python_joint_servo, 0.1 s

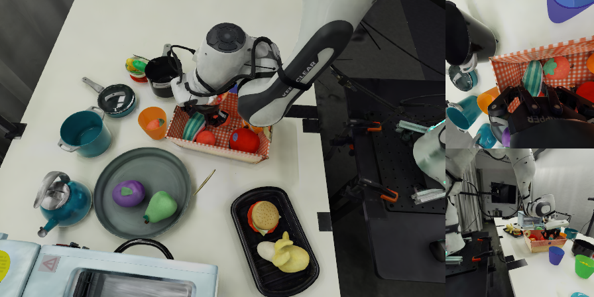R joints -11 37 2 -116 -17 167 -63, 645 -91 43, 23 -9 -97, -91 33 -25, 45. Camera 551 354 739, 3 -46 -89, -100 -6 0
arm.servo_j([-0.187, 0.650, 0.035, -2.016, -0.298, 2.915, -1.100])
arm.gripper.move(0.045)

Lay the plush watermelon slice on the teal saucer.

arm.servo_j([-0.220, 0.569, 0.073, -2.039, -0.284, 2.846, -1.122])
arm.gripper.move(0.004)
